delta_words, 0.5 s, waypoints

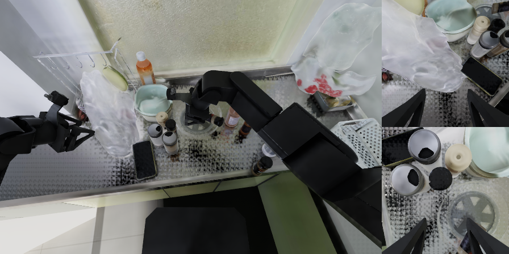R -10 498 323, -40 91 2, 3 -1 100, 54. L -316 437 242, 37 77 53, 82 0 -57, 55. Base. Camera 639, 0 87 49, 100 0 0

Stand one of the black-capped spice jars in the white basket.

R left 13 down 29 away 2 tipaway 0 close 1 L right 0 tipaway 0 open 1
